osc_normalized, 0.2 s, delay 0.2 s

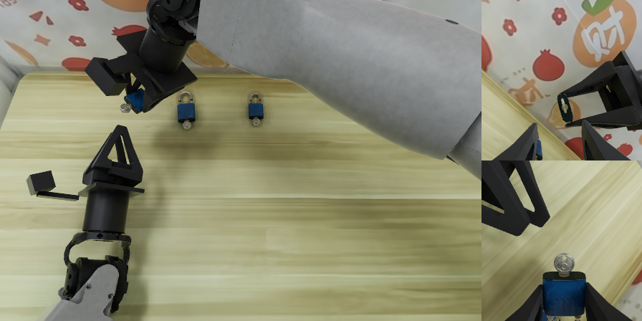R 566 117 118, -15 51 -85, 68 68 29, 34. L 499 144 109, 99 -1 17, -14 -61 78, 37. Camera 242 -56 561, 44 2 -90, 3 -100 -1

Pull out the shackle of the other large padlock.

[0.062, -0.203, -0.124, -0.196, -0.094, 0.317, 1.00, -0.010, 0.004, 0.027, 0.004, -0.005, -0.013, 0.16]
